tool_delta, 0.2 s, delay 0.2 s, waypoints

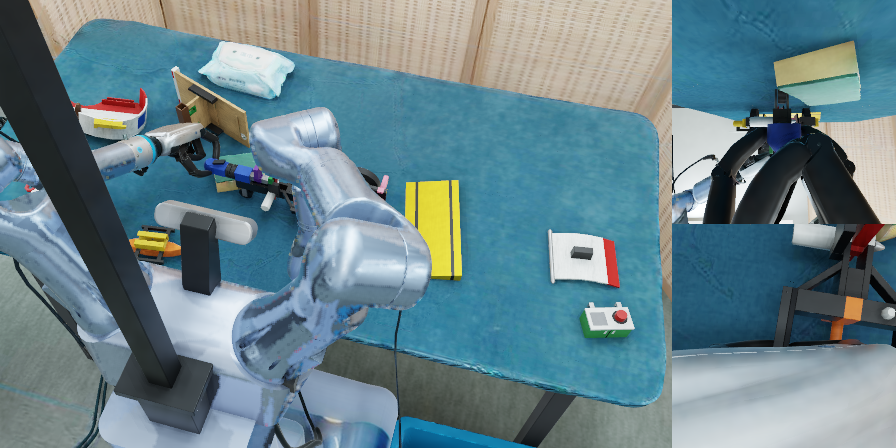R -32 1012 763, -48 87 8, 13 -2 99, 4, tips -3 101 102, -23 107 135, -25 80 84, -39 82 69, -57 80 62. L -232 991 871, 83 52 -22, 26 -1 96, 27, tips 26 93 114, 56 115 139, 46 80 85, 53 84 62, 67 80 48. Camera 1058, 1 80 59, 100 -1 0

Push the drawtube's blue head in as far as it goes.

R500497501501502498496t500500501i500500500 L499493499504498501473t500500500i500500500
